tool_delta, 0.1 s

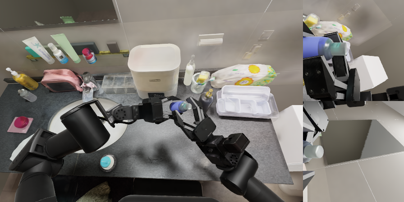R 61 430 202, -57 -43 70, 73 14 67, 65. L 46 464 215, 87 43 26, 5 45 -89, 35. Camera 792, -9 88 46, 100 10 0

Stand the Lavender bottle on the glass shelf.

R500500500500500500501 L499475500507502498465
